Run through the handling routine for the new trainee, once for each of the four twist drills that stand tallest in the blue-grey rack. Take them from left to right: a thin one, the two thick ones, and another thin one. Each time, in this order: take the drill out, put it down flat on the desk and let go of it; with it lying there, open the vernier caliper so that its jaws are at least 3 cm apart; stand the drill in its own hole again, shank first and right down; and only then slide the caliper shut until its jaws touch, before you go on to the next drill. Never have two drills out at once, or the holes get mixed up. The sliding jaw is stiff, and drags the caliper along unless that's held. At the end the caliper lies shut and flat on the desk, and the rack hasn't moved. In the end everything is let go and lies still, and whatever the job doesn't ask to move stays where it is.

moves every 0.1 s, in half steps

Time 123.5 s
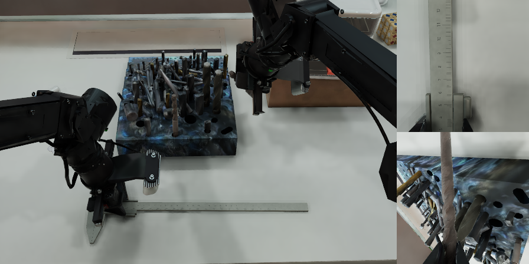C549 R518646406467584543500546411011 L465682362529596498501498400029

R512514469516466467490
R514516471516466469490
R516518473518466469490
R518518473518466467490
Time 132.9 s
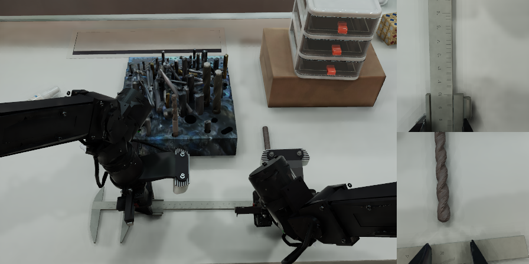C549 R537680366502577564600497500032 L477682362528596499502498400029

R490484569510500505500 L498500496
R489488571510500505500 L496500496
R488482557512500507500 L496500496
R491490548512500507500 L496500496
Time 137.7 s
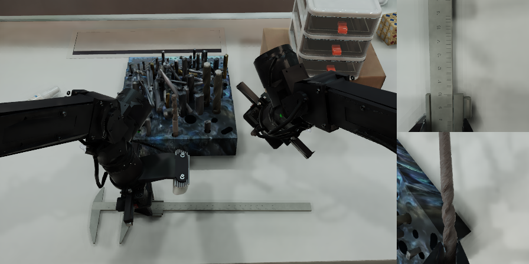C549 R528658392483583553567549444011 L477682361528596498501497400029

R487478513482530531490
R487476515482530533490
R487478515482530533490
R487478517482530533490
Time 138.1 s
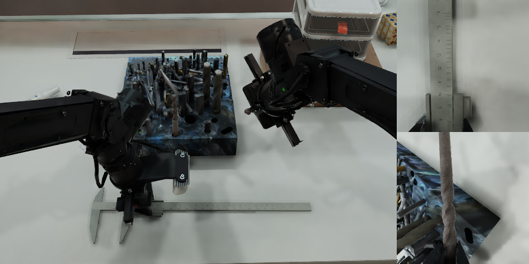C549 R525652397475583550544556430011 L477682362528596498501497400029

R485478517482528533490
R485480519482528533490
R485480519482530533490
R485482521484530533490
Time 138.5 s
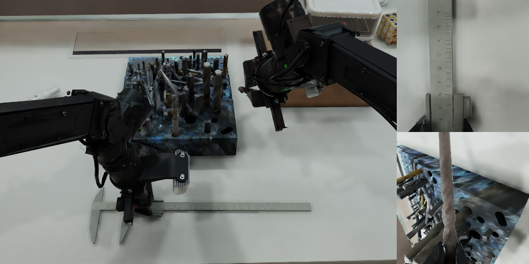C549 R522646402468580550517557420011 L477682362528596498501498400029

R486482523484530535490
R488482525484530535490
R488484529484530533490
R488486531486530533490
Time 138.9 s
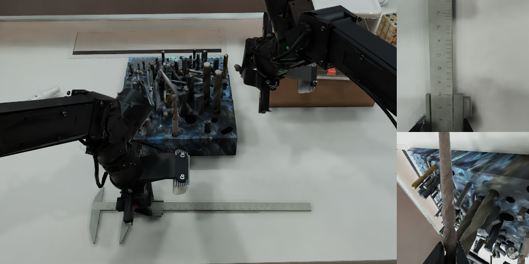C549 R519641408461576552489552415011 L477682362528596498501498400029

R488488531486532533490
R490486533488532533490
R490486537490532533490
R491486540490532533490
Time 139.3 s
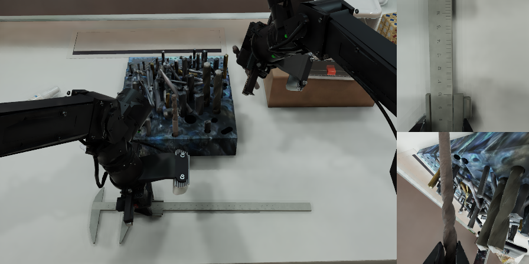C549 R518638416459571557462543418011 L477682362528596498501498400029

R491490540490532533490
R490492537490532533490
R490492535490532533490
R492494536490532533490
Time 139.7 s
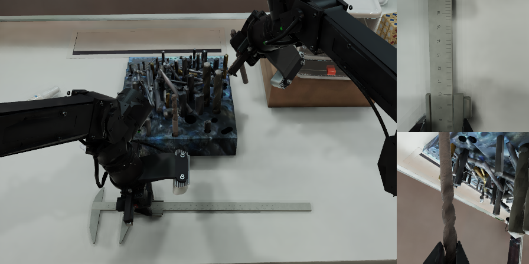C549 R516636423457566562438529427011 L477682362528596498501498400029

R494496534490534533490
R496500532492534532490
R497502520495522520490
R495502518495520520490
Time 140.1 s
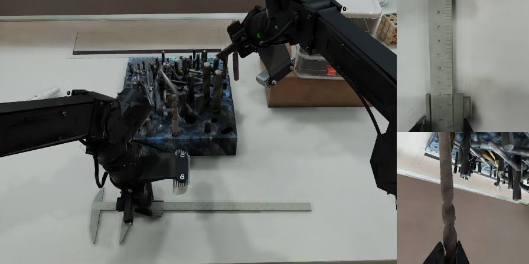C549 R516635428459561568422516439011 L477682362528596498501498400029

R493502516495522522490
R493504514495518518490
R495508512495514516490
R495514510495512516490
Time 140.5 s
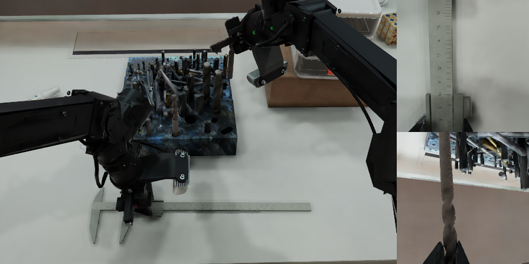C549 R515635431461559571415506448011 L477682362528596498501498400029

R495510508497510512490
R496514504498502506490
R496520500498496502490
R496522498498494502490
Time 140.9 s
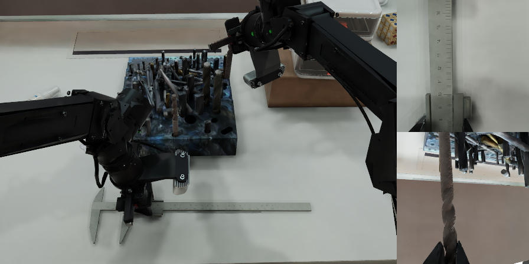C549 R515637431461558572413503450011 L477682362528596498501498400029

R498516498
R498506500
R496502500
R496504500
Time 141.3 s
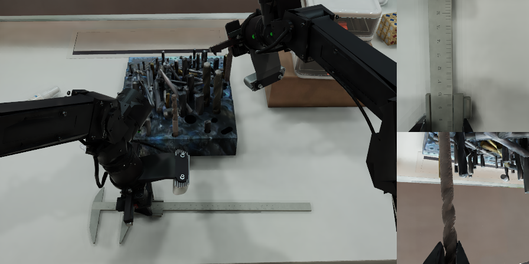C549 R515638431460558571414503449011 L477682362528596498501498400029

R498504500
hold
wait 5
R500502500
R498506500500498500490
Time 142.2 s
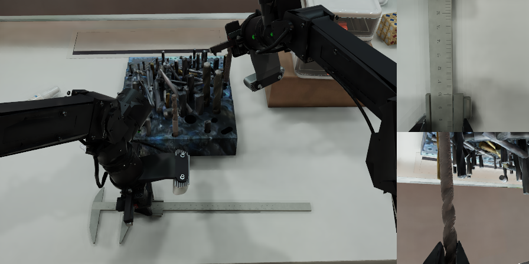C549 R514638431459558571414502449011 L477682362528596498501498400029

R498510500
R500512498498496498490
R500512498
R500510498498496500490
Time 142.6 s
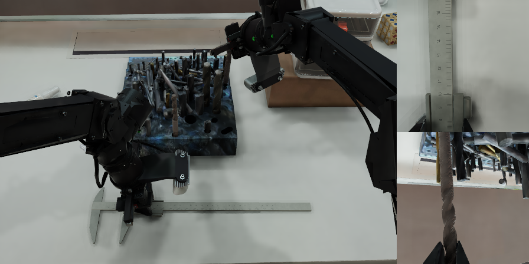C549 R514640431458558570415503447011 L477682362528596498501498400029

R500512498
R500512498500496500490
R500510498
R500508498500496498490
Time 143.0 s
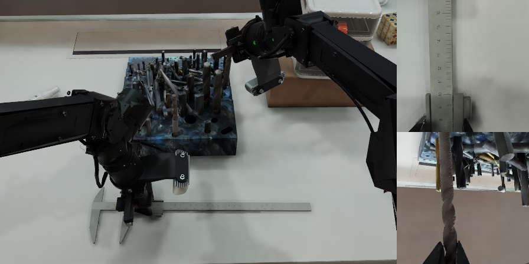C549 R514642431457558569416503445011 L477682362528596498501498400029

R500506500
R500506500
R500508498500498500490
R500508498
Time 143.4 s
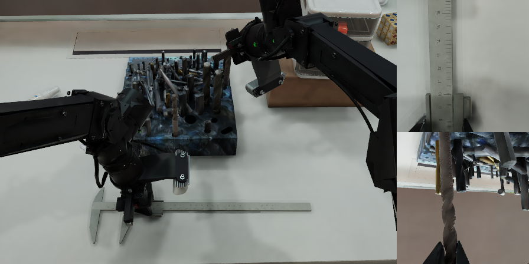C549 R514643431456558568417503444011 L477682362528596498501498400029

R500508500
R500508500498498500490
R498512504494498500490
R498514506492500497490
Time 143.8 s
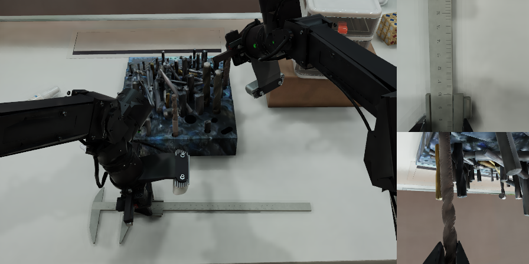C549 R514644432455559568418502443011 L477682362528596498501498400029

R498516504490500497490
R500510502494500498490
R498510502494500498490
R498512504492500497490
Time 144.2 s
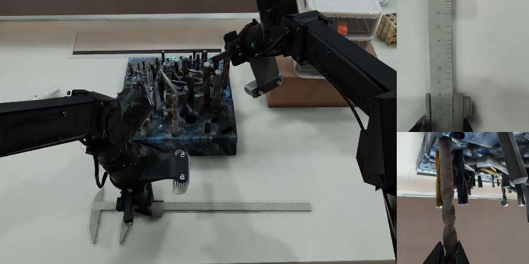C549 R514646433456562565418501443011 L477682362528596498501498400029

R498514504490500497490
R500510502494500498490
R500508500494500500490
R500510500
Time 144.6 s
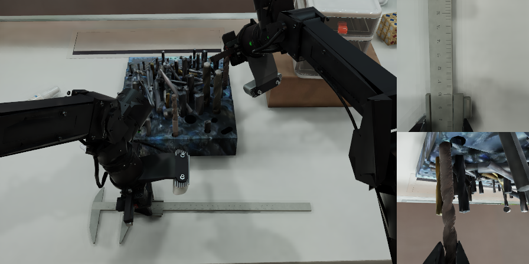C549 R513648434457565563418500443011 L477682362528596498501498400029

R500508500
R500504498
hold
hold
R500500498496500500523
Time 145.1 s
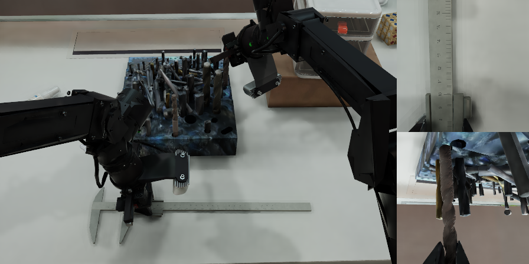C549 R513649435456565562418500443013 L477682362528596498501498400029

R500500498496500500523
R503500492498500500517
R505502486
R508482476
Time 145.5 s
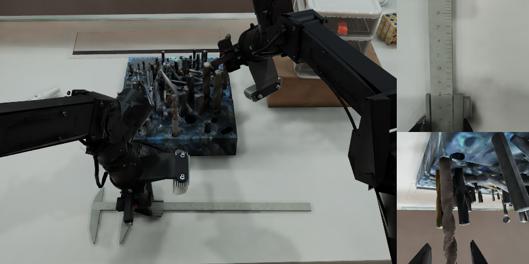C549 R514651433457567560418499443032 L477682362528596498501498400029

R510458471
R509452460499502492500
R505458452491502483500
R518478435482502475500
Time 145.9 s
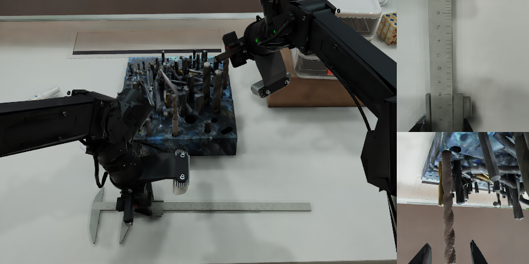C549 R516643427460569560417501444032 L477682362528596498501498400029

R527488424478498473500
R526492442483498477500
R528502444485498479474
R530512434481498477474
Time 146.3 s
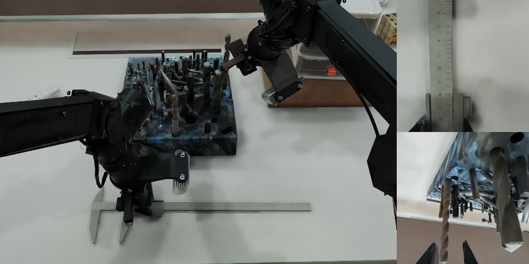C549 R520642414470581550419506442014 L477682362528596498501498400029

R529518424480496475486
R529524424480496475500
R527530424480496475500
R527530424482496475500
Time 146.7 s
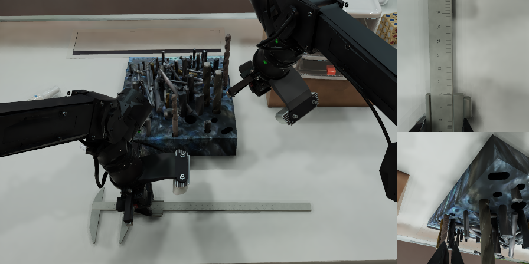C549 R524646400480590539422509438005 L477682362528596498501498400029

R522520443487496481500
R521522447487496483500
R526530440483498479500
R527538430480496475500
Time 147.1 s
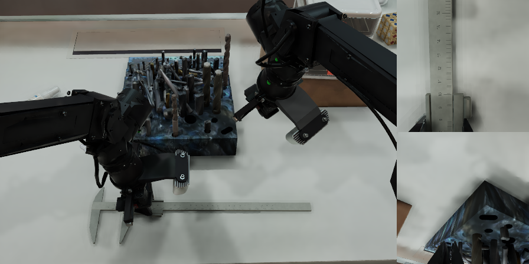C549 R528652390489595530424511436005 L477682362528596498501498400029

R520526445485496481500
R519526447485496483500
R524534439483496479500
R528542432482496475500
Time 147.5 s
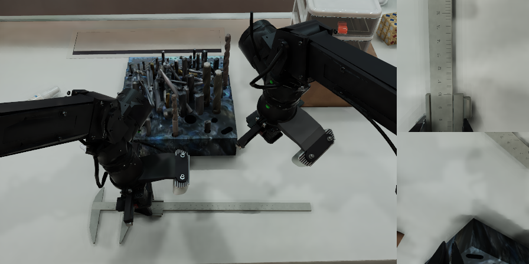C549 R531658380498598520427512432005 L477682362528596498501498400029

R521530447485496481500
R519528451485496483500
R522536443485496481500
R526546436481496477500
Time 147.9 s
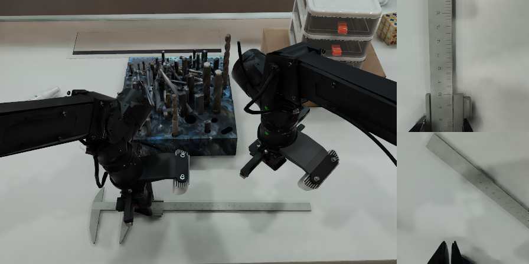C549 R533665370507599511431513429005 L477682362528596498501498400029

R524548441483496477500
R522552445483496479500
R518536463489498483500
R511532483495500490500
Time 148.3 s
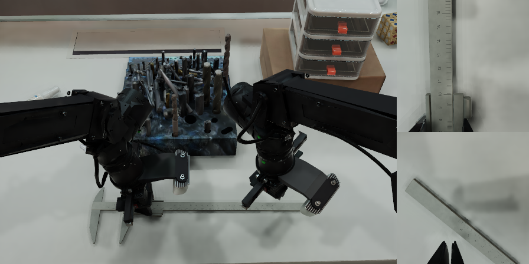C549 R535673362515599504434513426005 L477682362528596498501498400029

R510534495498500494500
R508534495498500494500
R508528495498500494500
R508522497498500494500
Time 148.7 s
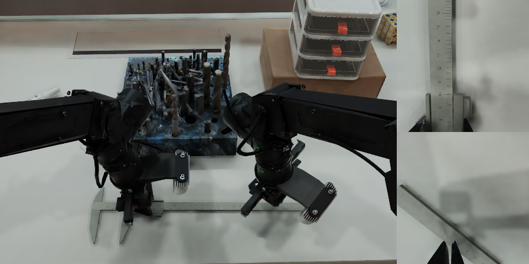C549 R535679361515599504434513426005 L477682362528596498501498400029

R508520495496500494500
R510520495496500494500
R510520493496500494500
R510518493496500494500
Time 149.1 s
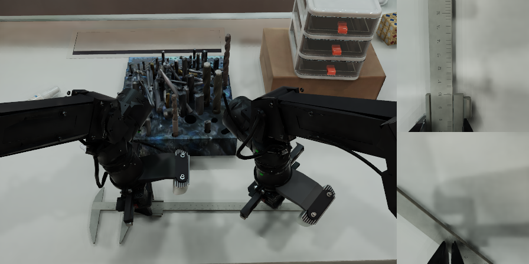C549 R535680362515599504434513426005 L477682362528596498501498400029

R510516493496500494500
R510516493496500494500
R510516493496500494500
R514516493496500494500 L492500499
R520516493496500494500 L484500499
R524516494494500494500 L470500498
